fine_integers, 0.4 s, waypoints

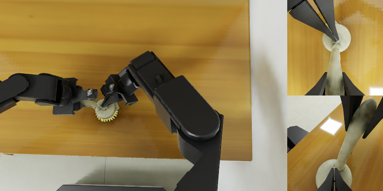R 454 -17 87, -46 69 -55, 83 55 -1, 1. L 450 49 125, 4 -36 -93, -100 1 -5, 21. Camera 243 -145 1019, 25 1 -97, 3 -100 0
45422,-1660,8664,-10498,-19439,-5572,145,45021,4883,12477,20232,-20517,4264,2084

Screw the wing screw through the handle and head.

44991,-1648,8134,-10478,-19352,-5623,0,45038,4971,12509,20215,-20505,4210,0
